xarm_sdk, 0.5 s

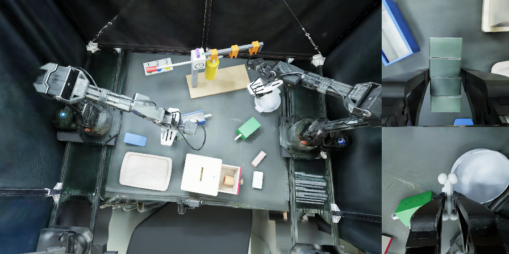R 154 -254 120, 0 0 -100, 43 -90 0, 11. L -39 100 102, -3 -24 -97, -99 12 0, 35. Camera -275 21 1054, 27 2 -96, 7 -100 0
right.set_servo_cartesian([154.0, -253.9, 120.0, -179.9, -0.1, 25.3])
right.set_gripper_position(138)
left.set_servo_cartesian([-39.1, 99.7, 101.5, 179.8, -14.0, -96.8])
left.set_gripper_position(464)

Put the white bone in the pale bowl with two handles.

right.set_servo_cartesian([171.5, -319.2, 107.5, -180.4, -0.3, 15.1])
right.set_gripper_position(0)
left.set_servo_cartesian([11.9, 58.5, 113.8, 180.2, -14.6, -83.5])
left.set_gripper_position(0)
